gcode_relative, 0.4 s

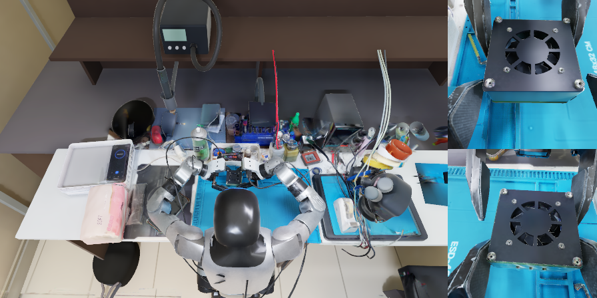R 291 -7 73, -2 83 -56, 100 2 0, 64. L 290 30 66, -5 -84 -54, -100 4 3, 82. Camera -198 23 982, 57 3 -82, 2 -100 -2

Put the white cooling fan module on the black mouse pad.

T1 G91 G1 X0.0 Y0.0 Z0.0 A0.3 B0.2 C0.1 S49.8
T2 G91 G1 X0.3 Y0.1 Z0.5 A0.1 B-0.2 C0.0 S49.7
